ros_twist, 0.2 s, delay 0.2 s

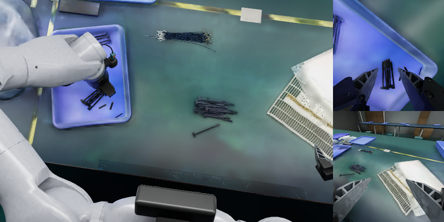R 254 -402 184, 78 29 -55, 35 -94 1, 81. L 362 260 42, -1 0 -100, -66 -75 1, 47. Camera 91 16 1081, 21 3 -98, 13 -99 0

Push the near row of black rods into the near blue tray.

right_twist: {linear: {x: 0.000, y: 0.000, z: 0.000}, angular: {x: 0.00, y: 0.00, z: 0.00}}
right_gripper: {position: 0.081}
left_twist: {linear: {x: -0.050, y: 0.042, z: 0.127}, angular: {x: 0.00, y: 0.00, z: -0.01}}
left_gripper: {position: 0.083}
